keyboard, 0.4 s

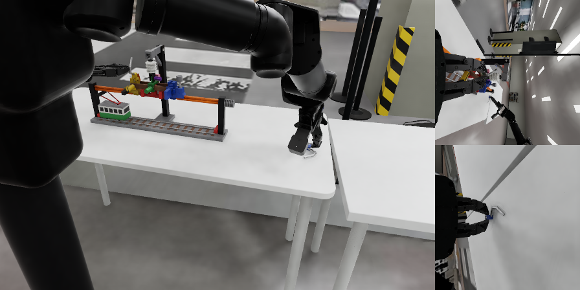R 326 533 933, 24 82 52, -85 -8 52, 16. L -331 319 1088, 97 1 26, 26 1 -97, 6. Camera 559, 0 50 86, 100 -1 0

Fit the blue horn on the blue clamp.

R> a2 r24 x16 L> d5 r1 q3 x1
